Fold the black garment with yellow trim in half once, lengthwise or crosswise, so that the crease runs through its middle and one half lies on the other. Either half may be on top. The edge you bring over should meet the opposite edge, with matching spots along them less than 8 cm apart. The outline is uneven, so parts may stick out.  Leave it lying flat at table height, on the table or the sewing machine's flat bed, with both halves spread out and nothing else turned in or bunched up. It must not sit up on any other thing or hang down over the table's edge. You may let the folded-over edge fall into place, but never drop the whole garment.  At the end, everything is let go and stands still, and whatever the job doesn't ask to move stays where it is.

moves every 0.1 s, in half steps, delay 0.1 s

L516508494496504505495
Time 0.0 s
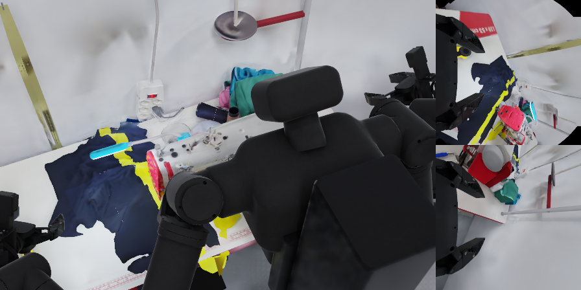C553 R612793530446556562576500565108e619785415 L391794425516556582598499482109e458757329

L535514487491508510495
L560526479485514517487
L574532473480520521489
L590538469477522523482
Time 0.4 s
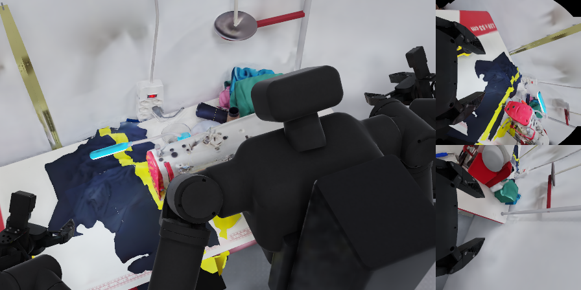C553 R612793530446556562576500565108e619785415 L401799421516565574596509472098e463754325

L594538466477524525487
L599540465477526525481
L599540465477524525486
L601540466475524524481
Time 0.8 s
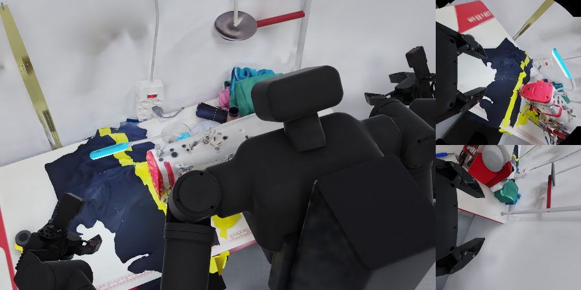C553 R612793530446556562576500565108e619785415 L420807414512579559587521454078e474747317

L601540466475524524487
L600538468477524525481
L603538466477524523486e528420474
L605538467475526522481e512416478
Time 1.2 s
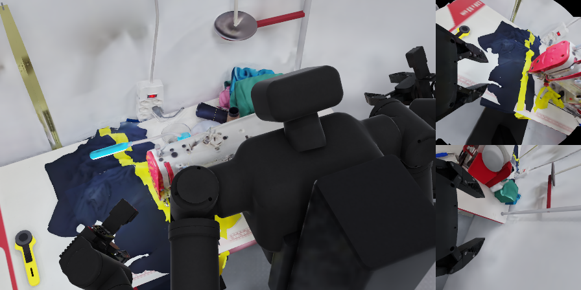C553 R612793530446556562576500565108e619785415 L435814408504589545574527439061e482737312

L606540461473526522487
L602536468478522519486
L567520483488512505492
L534506497497504495495
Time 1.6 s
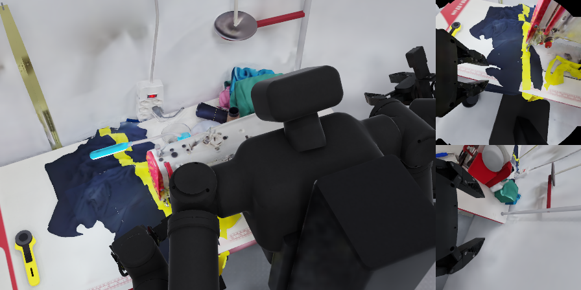C553 R612793530446556562576500565108e619785415 L453821402495595530559527424043e484725310

hold
hold
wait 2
L517520498488504499500
L530538498477506500500
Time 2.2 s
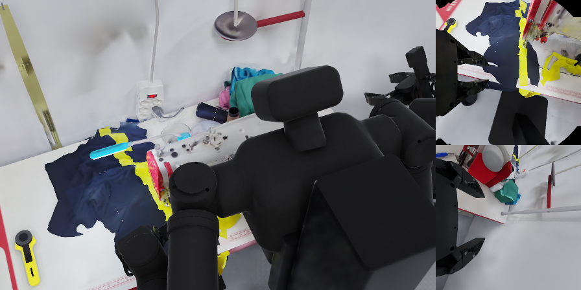C553 R612793530446556562576500565108e619785415 L455823400496597524558522421040e482728310

L541542509478508496500
L540540511481508495500
L526528509487506496500
L521522508490506497500e501552519
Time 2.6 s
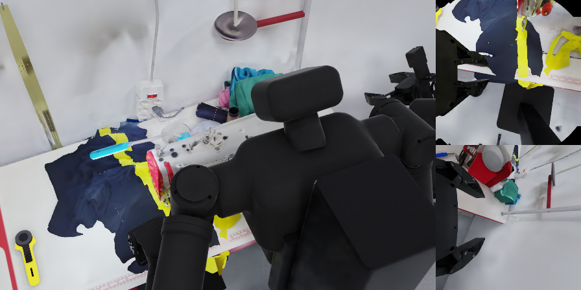C553 R612793530446556562576500565108e619785415 L462830401499600510554509416040e474740315

L516522502490504499500e507548519
L515520504490502499500
L513516506492504500500
L511512505
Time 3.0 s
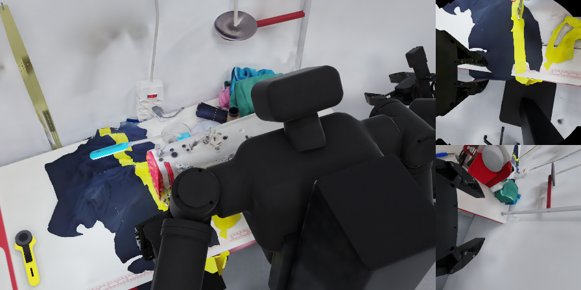C553 R612793530446556562576500565108e619785415 L465834401499600502551502414040e474748318

L508510502496502499500
L504508501
L501508504
L500510500
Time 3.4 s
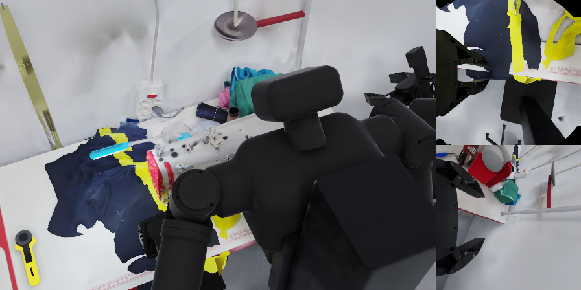C553 R612793530446556562576500565108e619785415 L466836401500600500550500414040e473751319

L498510499
L500508500
L501504502498500499460
L501502502498500499460
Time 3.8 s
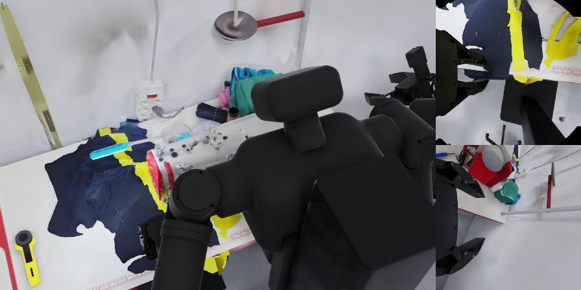C553 R612793530446556562576500565108e619785415 L466837401500600500550500414035e473751320

L499502502500500500471
L498502499500500500490
L498500499500500500492
L498500499500500500492e509500498
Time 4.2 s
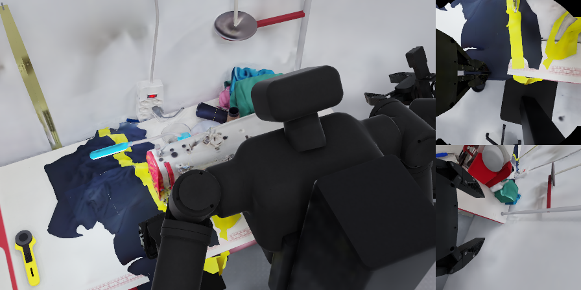C553 R612793530446556562576500565108e619785415 L466837401500600500550500414009e473752320

L500500500500500500492e509500498
hold
hold
hold
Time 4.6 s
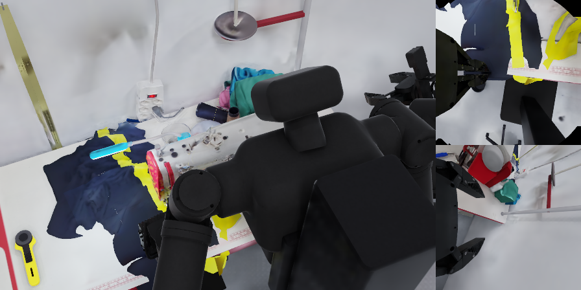C553 R612793530446556562576500565108e619785415 L466837401500600500550500413009e474751320

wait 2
L488488497502502501492
L475474493505504504492
L455456490509508507492
L446444485509512507492
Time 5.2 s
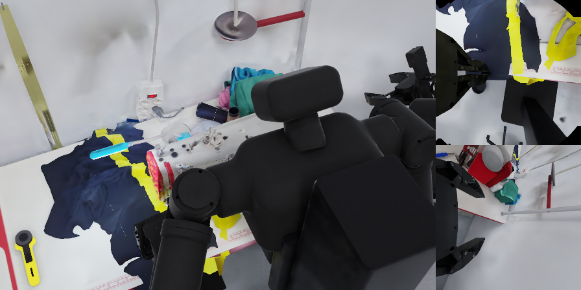C553 R612793530446556562576500565108e619785415 L462833400499600504548504412009e472744317

L426436484510516509492
L412434482511516507492
L411446484508514508492e511426482
L416458487508512510492e515456490
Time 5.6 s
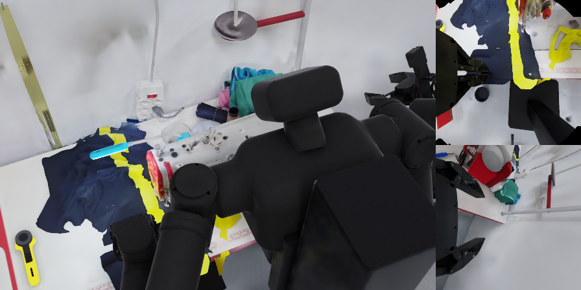C553 R612793530446556562576500565108e619785415 L450822398497599511539511408009e469729313

L424466491509512507492
L426464498509512507492
L425464502509510507492
L428464505509510507492
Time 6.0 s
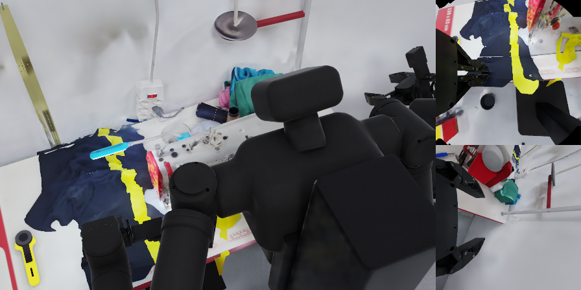C553 R612793530446556562576500565108e619785415 L434814398495598519529520406009e468721312

L420454517511514507492
L413444530513516506492
L415442537513514506492
L423444537511512505492
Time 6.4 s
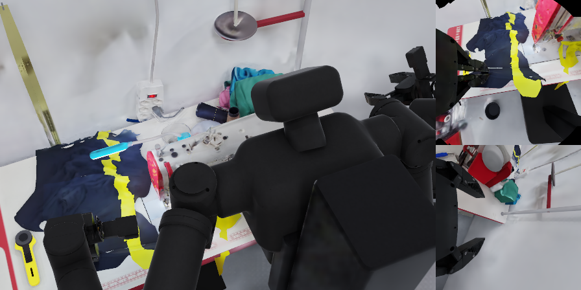C553 R612793530446556562576500565108e619785415 L419804403495596528519528406009e462720313

L456468523506506502492
L483490508
hold
hold
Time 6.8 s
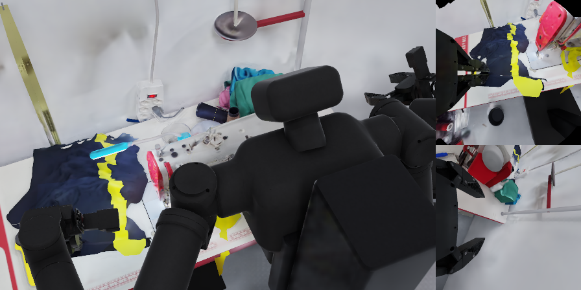C553 R612793530446556562576500565108e619785415 L413800405495595530516530406009e458720315

hold
L499482520504500501492
L496466536506500502492
L490448558508502502492
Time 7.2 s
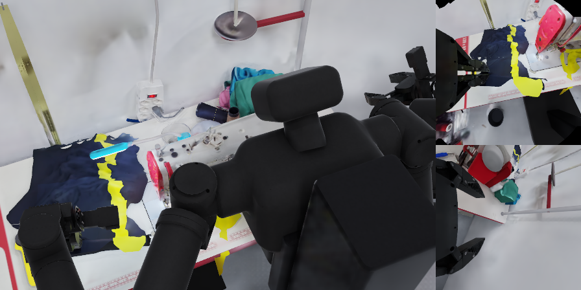C553 R612793530446556562576500565108e619785415 L413797409495595532516532407009e455720316

L488440573510502503492
L485440591510502503492
L483444599506500502492
L483452607
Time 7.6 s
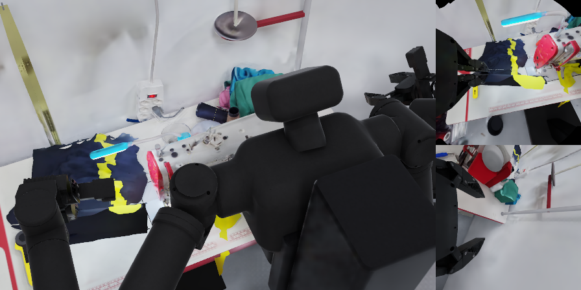C553 R612793530446556562576500565108e619785415 L410786425494593536516536408009e444722324

L482458609
L482466611498502501492
L482472611494502500492
L483476614494502500492
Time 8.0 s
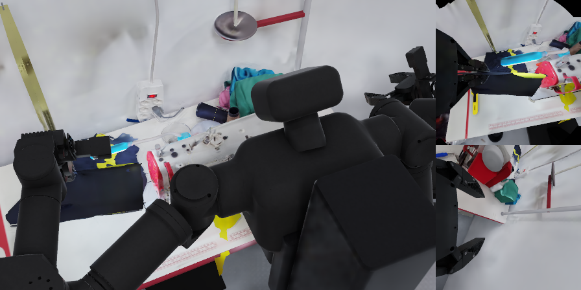C553 R612793530446556562576500565108e619785415 L407779445494594535516535408009e429721338

L483480614494500500492
L481494613494500498492
L481506613494502498492
L478534602494500500492
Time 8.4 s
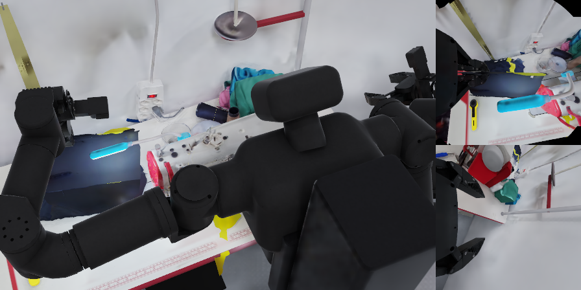C553 R612793530446556562576500565108e619785415 L403777471495595530515530406009e415717365

L478558594494500500492
L486580579492500498492
L494584575492500498492
L509588573492498498492
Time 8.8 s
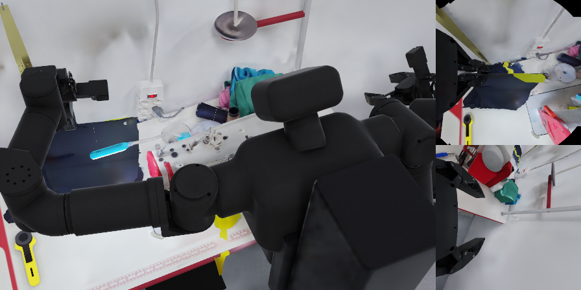C553 R612793530446556562576500565108e619785415 L400788488495596527516527405009e412715385

L519586576492496500492
L520590570492492500492
L517594565492486498492
L510594546492482498492
